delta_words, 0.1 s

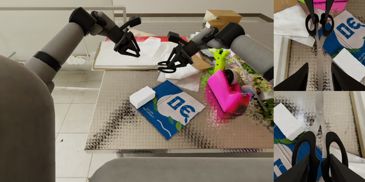R 145 354 503, -67 74 2, 5 1 100, 31. L 2 296 510, 74 67 -3, -5 1 -100, 36. Base. Camera 482, 0 72 69, 100 0 0

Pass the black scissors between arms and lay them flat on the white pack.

R right 0 close 31 L right 0 tipaway 0 close 1 B510499500
